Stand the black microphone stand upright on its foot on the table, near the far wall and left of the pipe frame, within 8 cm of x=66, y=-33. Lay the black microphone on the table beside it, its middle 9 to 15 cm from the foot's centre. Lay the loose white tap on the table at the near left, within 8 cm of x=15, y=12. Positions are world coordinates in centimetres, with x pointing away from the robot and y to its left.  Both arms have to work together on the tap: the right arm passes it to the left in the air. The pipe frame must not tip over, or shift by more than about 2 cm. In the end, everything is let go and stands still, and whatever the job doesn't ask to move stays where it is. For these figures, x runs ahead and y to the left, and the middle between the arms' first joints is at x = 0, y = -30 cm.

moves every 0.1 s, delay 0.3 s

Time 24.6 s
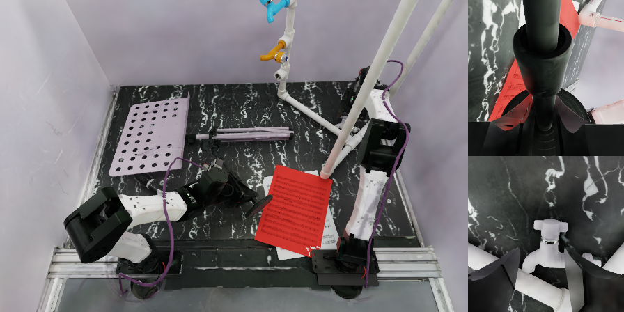C559 R607730434504586551595512472050 L513718348567556548552418523015

R505488503503500497500 L511437553529497488490
R504488503503500497500 L512440546526498488490
R504488503503500497500 L512440542524498488490
R504488503503501497500 L511437543526498489490
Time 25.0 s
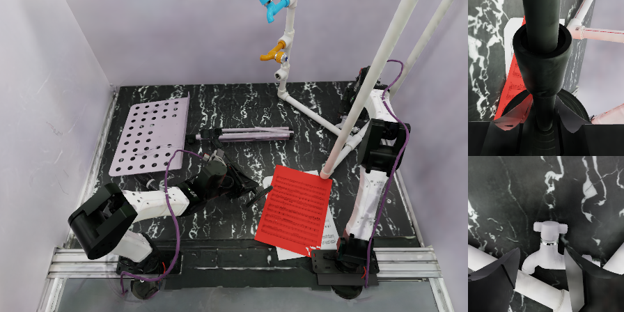C559 R607729434505586551595512472050 L513715356567549555552416512015

R504488503503501497500 L509434551528497490490
R504488503503501497500 L508437546526497489490
R504488502502501497500 L507437544525497489490
R504488502502501497500 L506435544526497490490
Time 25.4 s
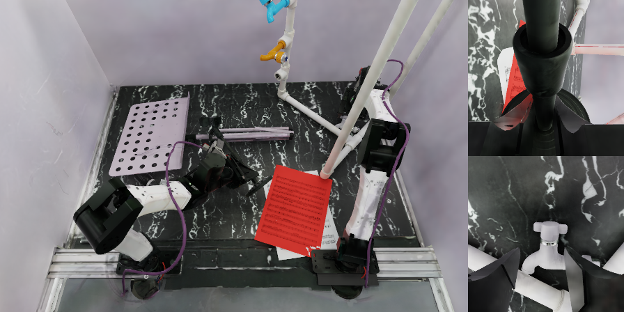C559 R607729434505586551595512472050 L513711364566543561554416501015

R504488502502501497500 L507439538523497490490
R503489502502501498500 L505434546526496491490
R503489502502500498500 L504433547527496491490
R503488502502500498500 L505437541524497491490
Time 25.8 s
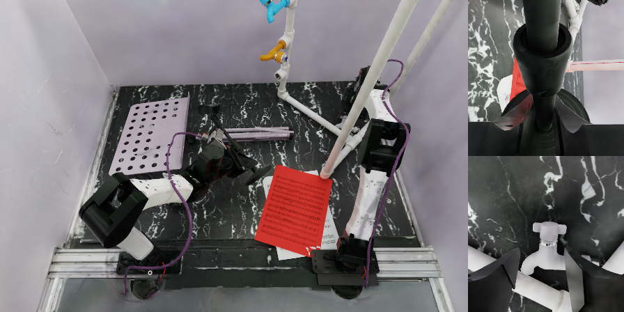C559 R607729434505586551595511472050 L513708373564537567555417492015

R503488502502500498500 L502435545526496492490
R503488502502500498500 L501433548527496494490
R503488502502501498500 L502435542525496493490
R503488502502501498500 L500432546526496493490
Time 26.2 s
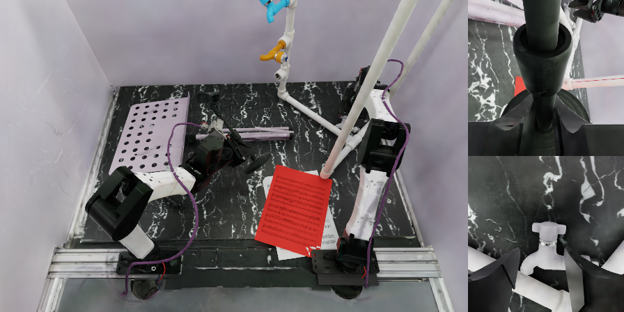C559 R607729434505586551595511472050 L512704382562531572558420485015

R503489502502501498500 L499432548527496495490
R502488502503501498500 L501437541524497494490
R502488502503500498500 L500435546525496495490
R502489503 L499435547525496497490
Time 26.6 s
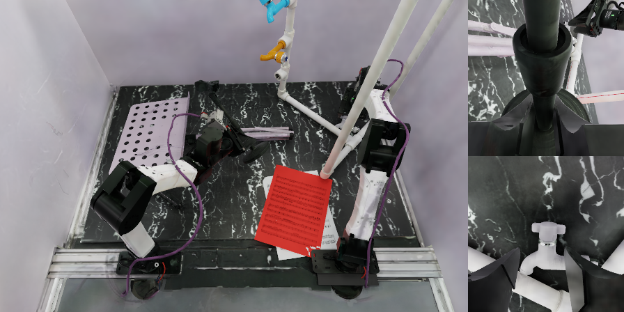C559 R607729434506586551595511472050 L511701391559526576562425478015

R502489502 L501437540523497496490
R502489502 L499441531521497494490
R502489502 L497444533520497496490
R501489502 L498444543521497499490
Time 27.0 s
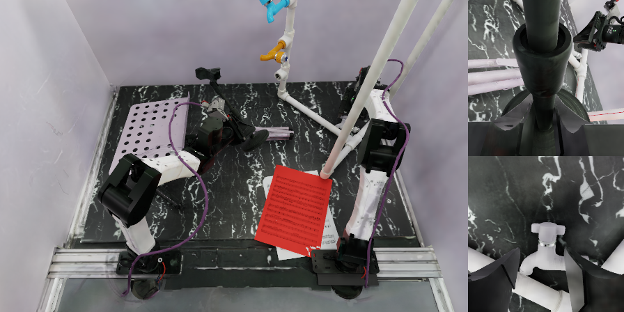C559 R607729435506586551595510472050 L511697402556521580566430472015

R502489502 L497441556524496501490
R502489502 L495444545521496499490
R502489502 L496449529518498498490
R502489502 L497453529517499500490
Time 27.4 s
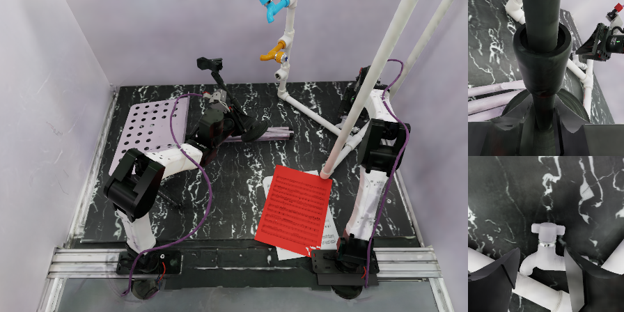C559 R607729435506586552595510472050 L511694410554518582570436468015

R501489502 L499453540518499503490
R501489502 L498451553520498505490
R501490501 L496452544518498502490
R501490501 L494457543517498504490
